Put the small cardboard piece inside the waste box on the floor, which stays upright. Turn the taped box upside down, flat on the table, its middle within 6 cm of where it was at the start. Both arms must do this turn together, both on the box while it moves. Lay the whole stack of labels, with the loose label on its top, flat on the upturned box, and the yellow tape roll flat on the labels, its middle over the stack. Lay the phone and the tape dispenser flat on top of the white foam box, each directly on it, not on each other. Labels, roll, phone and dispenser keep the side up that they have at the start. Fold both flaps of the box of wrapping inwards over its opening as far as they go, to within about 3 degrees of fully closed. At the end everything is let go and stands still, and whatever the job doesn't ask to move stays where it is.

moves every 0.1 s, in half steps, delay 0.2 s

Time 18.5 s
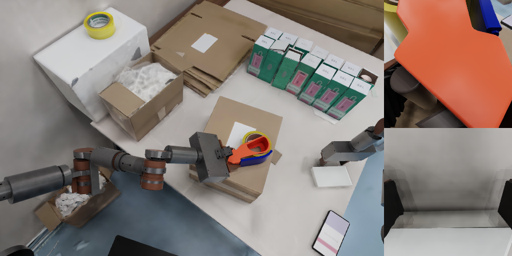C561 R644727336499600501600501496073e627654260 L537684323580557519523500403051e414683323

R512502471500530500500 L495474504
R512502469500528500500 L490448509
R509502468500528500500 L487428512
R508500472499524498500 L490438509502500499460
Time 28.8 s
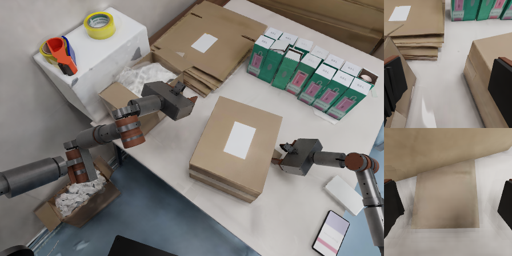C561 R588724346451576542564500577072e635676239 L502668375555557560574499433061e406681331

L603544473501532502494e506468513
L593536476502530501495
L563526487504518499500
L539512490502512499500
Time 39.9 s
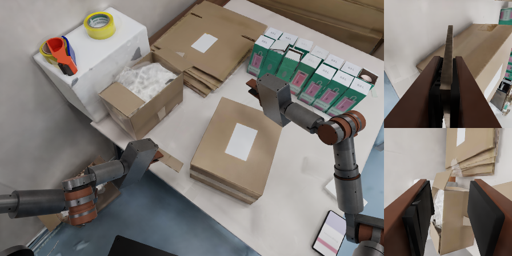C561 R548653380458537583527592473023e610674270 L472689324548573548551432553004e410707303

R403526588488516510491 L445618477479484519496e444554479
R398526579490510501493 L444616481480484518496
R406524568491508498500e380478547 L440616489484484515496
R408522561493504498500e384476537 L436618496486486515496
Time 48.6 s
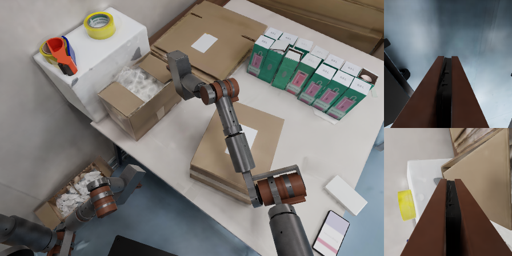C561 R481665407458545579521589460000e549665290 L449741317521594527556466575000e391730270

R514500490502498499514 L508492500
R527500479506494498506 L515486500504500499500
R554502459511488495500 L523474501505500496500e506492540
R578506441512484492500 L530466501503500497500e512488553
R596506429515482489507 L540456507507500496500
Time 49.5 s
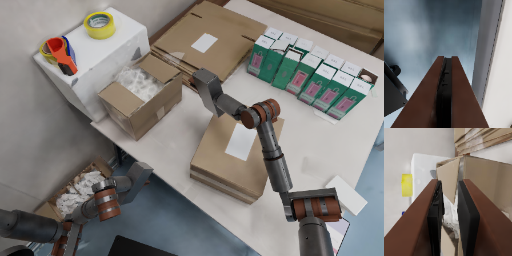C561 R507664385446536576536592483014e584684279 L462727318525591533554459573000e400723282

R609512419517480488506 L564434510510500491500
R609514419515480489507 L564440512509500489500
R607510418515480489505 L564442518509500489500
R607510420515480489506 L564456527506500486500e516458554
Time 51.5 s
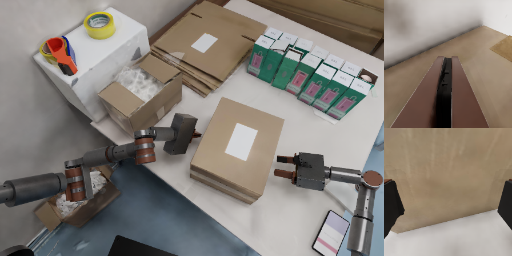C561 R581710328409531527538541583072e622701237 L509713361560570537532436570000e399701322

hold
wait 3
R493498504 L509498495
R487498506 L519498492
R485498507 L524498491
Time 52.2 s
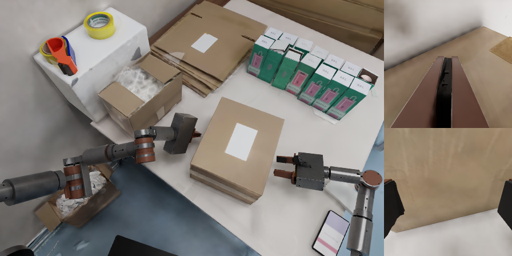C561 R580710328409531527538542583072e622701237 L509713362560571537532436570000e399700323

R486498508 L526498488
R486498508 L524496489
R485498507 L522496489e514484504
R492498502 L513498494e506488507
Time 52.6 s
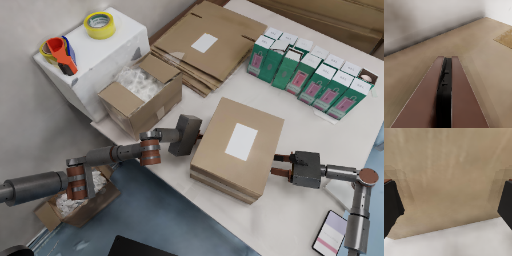C561 R577710329409531526538542583072e621701238 L514713360560571537532436570000e402698322

R498500501 L504500499
R498490501 L501490498
R498480501 L501480498
R499462502491506505500 L510460512500506500500
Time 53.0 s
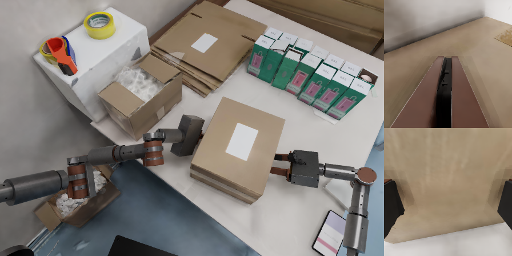C561 R576710330409532526538542582072e621701238 L515713360559572538532436570000e404695324

R499444504482512510500 L516442526500512500500
R500432506468518520500 L522426537499514498500
R500424508457520530500 L525418542499518498500e503412551
R499430504444522544500 L522418539501516498500e502412548
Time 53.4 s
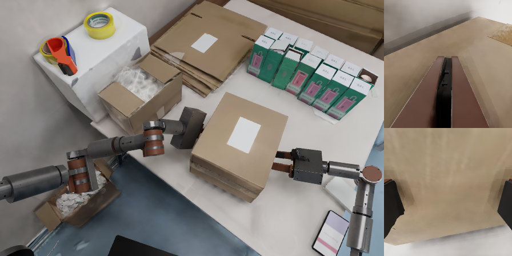C561 R576699331409528530541558571072e622700238 L517703365561572533538437567000e405686328

R497436505435524553500 L517424535501514498500
R497456503430528559500 L516444524499512498500
R497468503427532562500e479552446 L512456519499508498500
R497490497424530560500e482552432 L509474508
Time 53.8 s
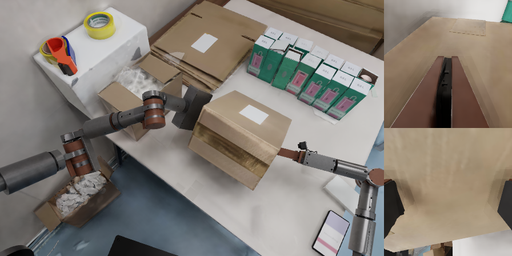C561 R576686332408511538524591533072e622702234 L521690372564572526545437563000e407673335

R497498497423532557500 L504486501
R494506493418528552500 L503496497
R494506493414524549500 L503498497
R496506495413518543500 L503500497e494492508
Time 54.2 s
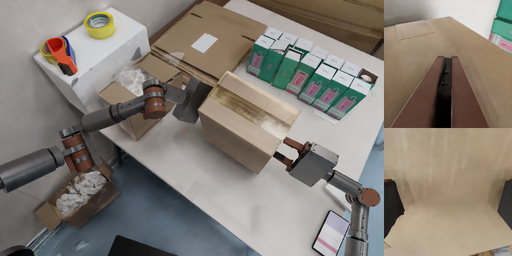C561 R575682333419499558480594473072e622709221 L522685375565572525546437562000e408667336

R496506495412514541500e561432481 L503502495e492492509
R498512499416510540500e551432501 L501510498
R498520501422504538500 L501518498
R500530500429502536500 L503532495
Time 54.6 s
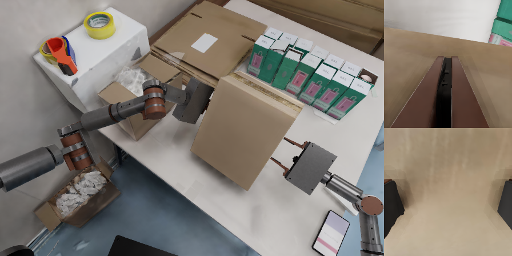C561 R574684333425517564444536426072e633697213 L522687375565572525546437562000e406668337

R500540500438500536500 L503542497
R498552501449500532500 L503554495
R499556504459500529500 L503560495
R499558502467500522500 L501562496
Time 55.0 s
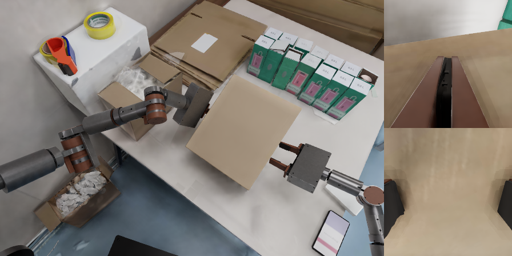C561 R574693332420525555441482422072e637690217 L522695375565572525546436562000e405672336

R499554502476500518500 L501558496
R498542501487500512500 L501548496
R499534502495500506500 L501536498
R498524501 L503524497e493502504
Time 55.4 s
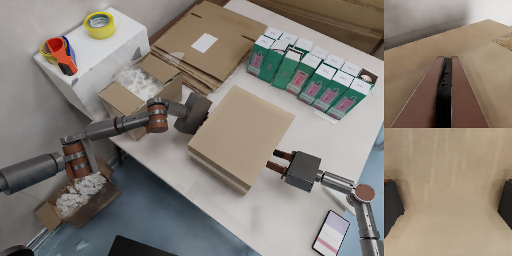C561 R574704332417525550445460427072e634694220 L522707374565572525546437562000e403678334

R498516501 L503518497e493498506
R498510501 L501510498
R498506501 L501506498
R510504493 L496502501
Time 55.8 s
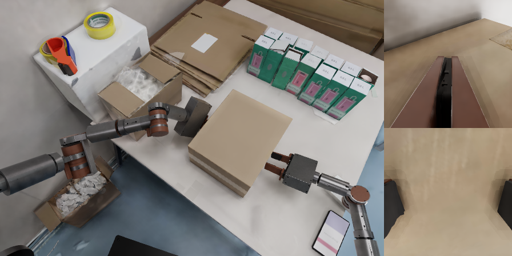C561 R574709333416524549445457428072e632696220 L522712374565572525546437562000e402680335

R521500485 L489500505
R524500482 L479500515
R524500482 L470500524
R514502490 L473500521
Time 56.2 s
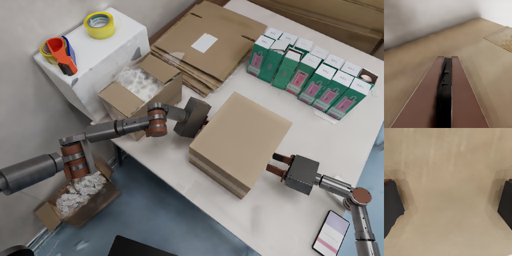C561 R577709331416523549446458427072e633696218 L521711374567571524546436561000e400681335

R503500497 L482500516
L492500507
hold
hold
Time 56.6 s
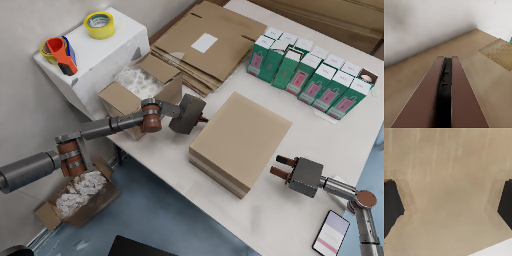C561 R579709329416523549446458427072e634695216 L517711377567571524546436562000e397681337

hold
R511496495505502494500 L490498488503500503500
R522490489511502488500 L480496477504498505500
R546480478525502474500 L459490448502498508500
R567470467537504462500 L438486427504500513500
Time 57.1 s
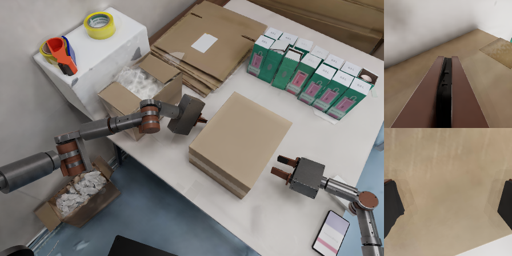C561 R581708328417524551444464426072e636693212 L514710375565572525547436561000e395683338

R583468458541506456500 L431480410507500515500
R588470453546506453500 L424480400507500515500e493544477
R595482446546508451500 L417486398507500517500e504554465
R596488444546508451500 L417492400505500517500
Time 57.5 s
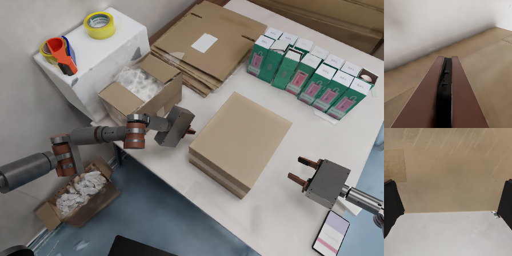C561 R595700322427529562436503423072e640688201 L501708360557577528553439560000e391687338

R602496442548508450494 L419492399505500515500
R604500442548508452494 L414498403505500515500e524550449
R603506440549508454493e434574455 L412520408501496516500e527572425
R603504440549508454494e437568471 L414542409496490516500
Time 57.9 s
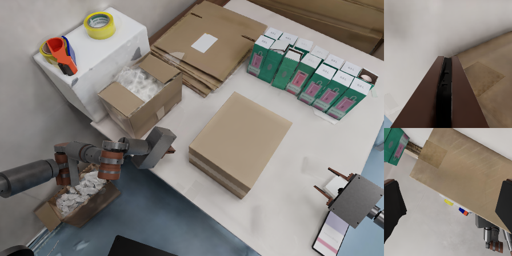C561 R618697309443528578447560440067e633697184 L478706336544583534561445557000e392697330

R604504442549510456494 L420566422492486515500
R603502440549508454495 L427588437488482516500e485586408
R603510440549508454493 L428600455487484512500e464594400
R602514442549508454494 L429608467486484510500
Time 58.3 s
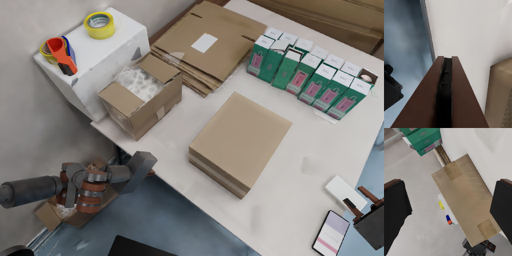C561 R638698297455517588471590468060e623709179 L463716321532588534560453565000e392709318

R577556458533506469500 L426612485487488512500
R550598472520504483500 L428614497488494510500e404564433
R529608485508502493500 L426614510490496509500e399560422
R515604493e499506523 L424614512488498508500
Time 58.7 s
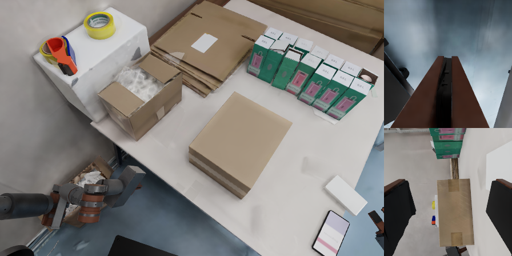C561 R657707286461501592499600498054e618714183 L448739316521593528557464574000e378725303

R506572498e499502519 L418610519492500509500
R502546499 L411604525495500510500e395518457
R502520499 L405596525495500510500e402512452
L401590524495500510500
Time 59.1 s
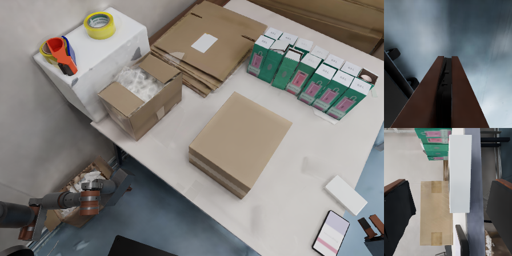C561 R660726284462500592500600501054e617716188 L429765320515596522559473576000e352733293

L392582529497502511500
L390576531499502511500
L386572532500504513500
L386566530502504512500e413474482
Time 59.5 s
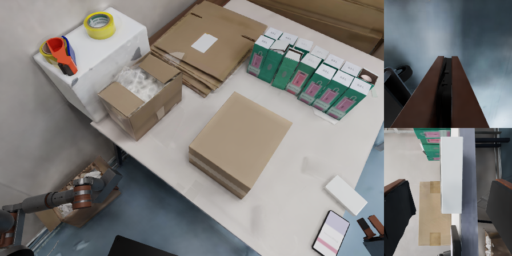C561 R660727284462500592500600500054e617716189 L411781326510597520561478576000e333732287

L385566533501504510500e420472478
L388568530499504511500
L384566531500504513500
L386566530500504513500
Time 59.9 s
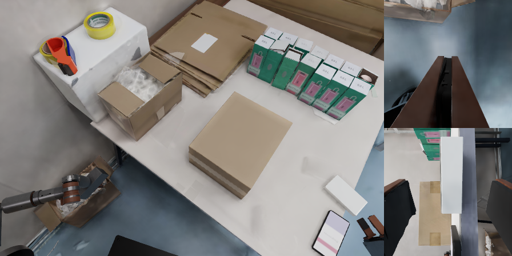C561 R660727284462500592500600500054e617716189 L384798333502598520566484574000e313725285

L386566530502504512500
L386566530501504510500e459476489
L395560527499504511500e472482492
L405554525501502510500
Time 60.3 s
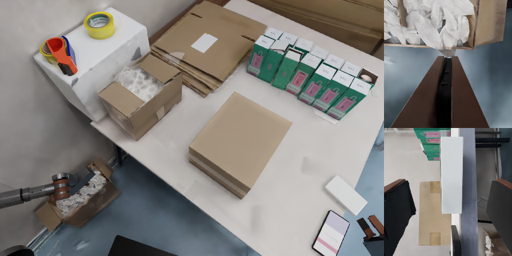C561 R660727284462500592500600500054e617716189 L360813340496598520570489571000e302719285

L436536517502502506500
L461520508
L481510506
L494502502
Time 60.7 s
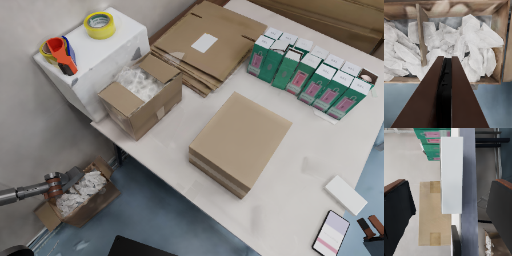C561 R660727284462500592500600500054e617716189 L345821344491597521571491570000e298716284

hold
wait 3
R496502516 L498516501
R491502534 L495532504
R484502544 L489562505501500504500
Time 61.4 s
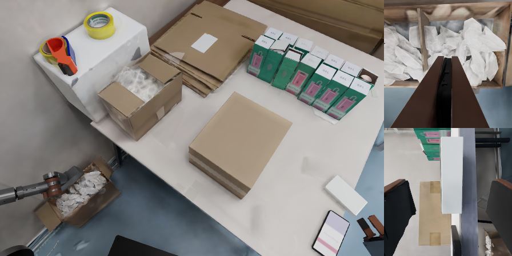C561 R660727285462500592500600500054e617716190 L343823344491597520571492570000e299716284

R482500549 L485586507
R481500541 L483596505502500501500
R485498534 L486594508e563538494
R493500517501500502460 L479568494501500502500
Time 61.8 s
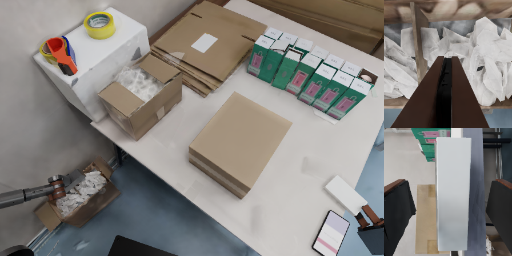C561 R656727295462500592501600501054e616718194 L340840346490597522571492570000e306721284

R497500505501500502460 L471542481
R500500500500500500467 L474520475
R500500500500500500478 L465504467
R500500500500500500479 L466500464
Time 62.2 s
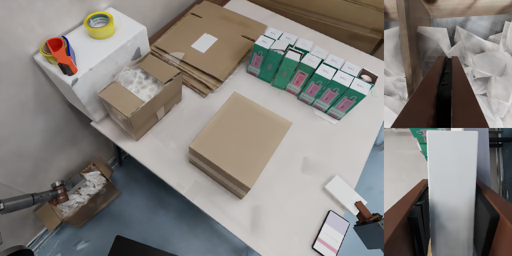C561 R655728297461500592500600500022e615718195 L335851343489597522572492569000e311725281

R500500500500500500479 L464500465
L481474472
L500450479
R500486500 L513426479
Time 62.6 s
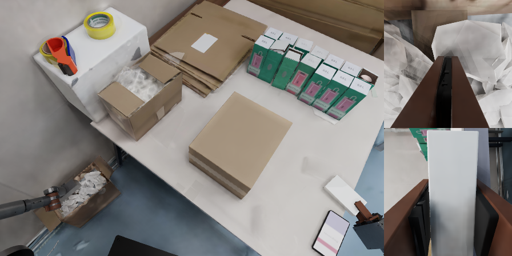C561 R655728297461500592500600500022e615718195 L330848336489597522572492569000e305722276

R500472500 L524406484
R500450500 L520430490e475484472
R500432500 L515458493e491494476
R499446498 L507480496
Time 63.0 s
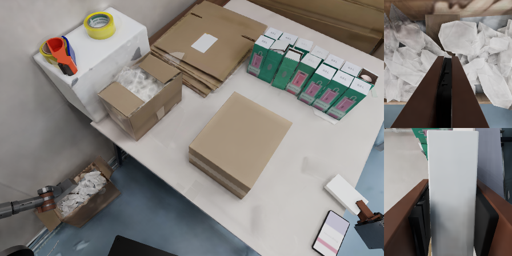C561 R655722297461500592500600500022e616718193 L334832334489597523572492569000e297717272

R499464498 L502496499
R500482500
R502496499
hold
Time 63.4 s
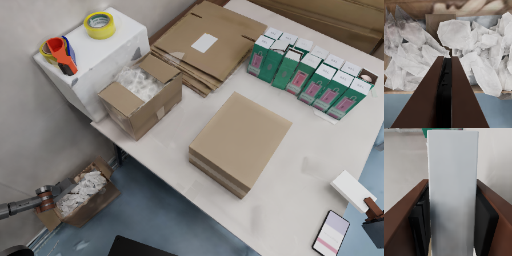C561 R655713297461500592500600500022e617717191 L335829333489597523572492569000e296717269

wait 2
R495486497 L511488503
R491472492 L522480504499498498500
R483442484 L550458506498496492500
R477414478 L574440509497496490500
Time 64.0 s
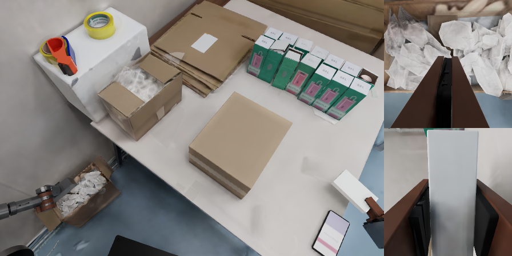C561 R654710297461500592500600500022e617716188 L336827333489597522571492570000e297717270

R464400477500498500490 L591426516498494488500
R452394479500496500490 L599418516496494487500
R425412502499488498490e517478474 L603414517496494487500
R404434527499480498490e521480494 L603416517498494486500e549530518
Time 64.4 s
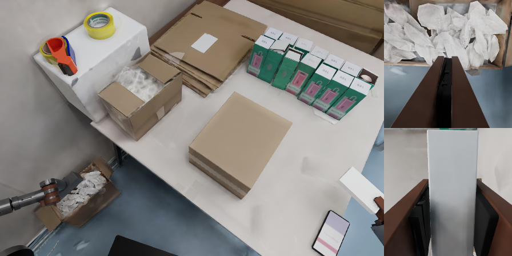C561 R647691293460499592499600500022e618715183 L351814335494598519568489573000e299719273

R391460541499476498490 L605416514497494484500e558532518
R388474553502476499490 L603416511495494485500
R387480555500474500490 L603414511498496488500
R385478556500474500490 L607416503501496489500
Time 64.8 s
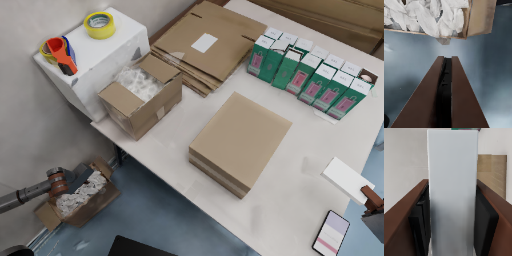C561 R623678300446500584500600501022e621712184 L375794338504599516562485577000e311725279

R386484559500480500490 L608420490503498489500e591532516
R387492561500484500490 L607422482503500491500e599532510
R387502561500488500490e485516561 L609422473506500492500
R389510563500494500490e474524560 L609424467506502492500
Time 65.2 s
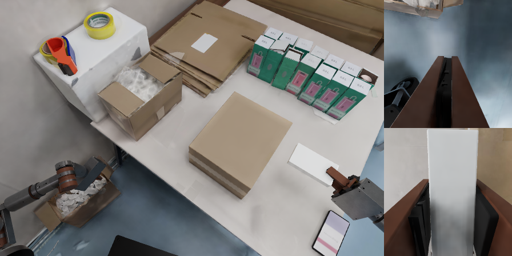C561 R599675313434500575500600500022e623712195 L397777335510598516560481578000e335731278

R404514556 L619426458505498488500
R416520548 L617428452503496489500
R450542530 L611426458506502492500
R478560511 L608424463507504494500e560484526
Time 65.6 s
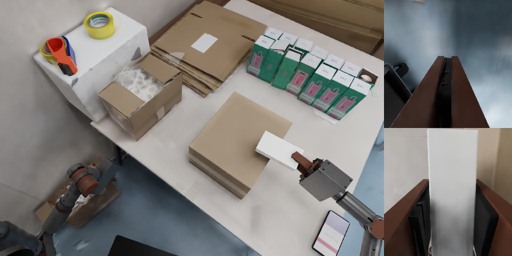C561 R580678324432500573501600500022e619715203 L418762329514597521559475576000e372736262

R493548504 L603420473508506493514e552484547
R498530501 L600412484515510493506
R500516500500500500529 L590404502519514494500
R500504500500500500529 L584396516523518493500e551468587
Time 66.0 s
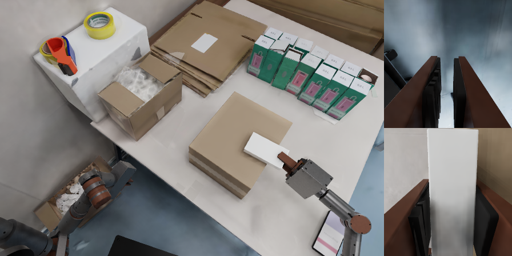C561 R575688327432500573500600500022e614719205 L442743322520594528561466572006e388731269

R500500500500500500517 L571392535527522494506e541462602
L559390549530524495506
R514500492 L555386557530524495506
R528500483 L555386557530526495500e529442604
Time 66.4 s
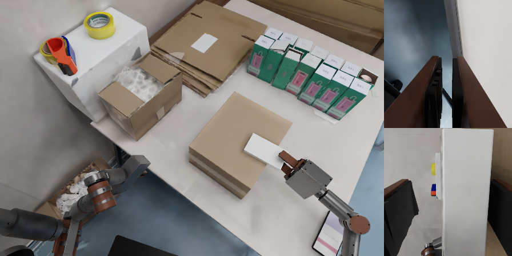C561 R575688327432500573500600501050e613719204 L458721329529586541569451554008e398723286

R539500478e502500487 L549388558531526499506e515436612
R548500471e504498484 L542386564534526500505
R530478483 L532390570532524503506
R509460495 L523392577533524507505
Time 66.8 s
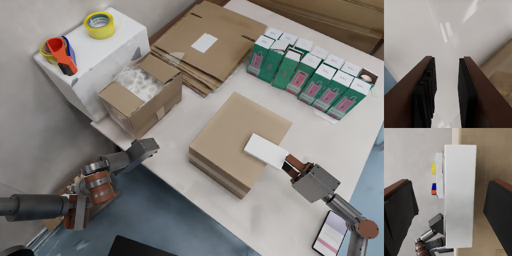C561 R581688323431500573500600500050e614719202 L467700340538577551576442530016e403712304

R485472511 L511396584535524510507e473416611
R467490522 L500400590536522514506e459412613
R459496525 L489406595535520519507
R458498525 L480408600535518521506
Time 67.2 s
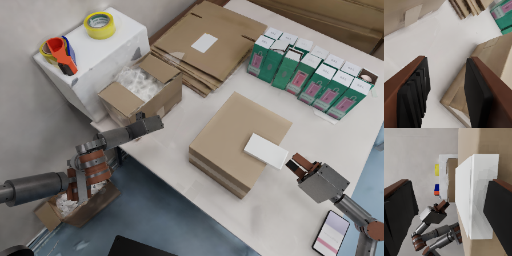C561 R581682324432500573500600500050e616717204 L472675359545564563584445496026e400694326

R456498526 L475416604532516522506
R456498526 L470422607530514522505
R463498522 L468432610523512520500
R470500517e482510522 L465442613517508520500
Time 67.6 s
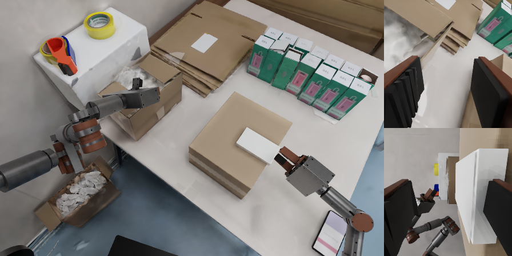C561 R573682329432500573500600500050e614718208 L468659378545556570589462474035e391680340

R494498502e490506509 L461452618511504522500
R519492488 L459458619506502521500e479446521
R544492474 L455466620503502518500e488452514
R560490463 L452472619499500517500
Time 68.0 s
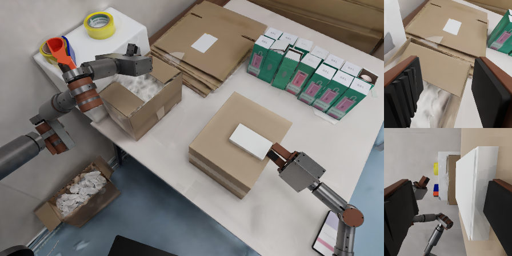C561 R570682331431499573500600501050e613719210 L460647407539555574592483464036e381665350

R548494471 L438478613499500517506
R532498482 L424480607500500515506
R517500493 L409490594501498510505e469480509
R504500499 L400494584500498508500e466492506
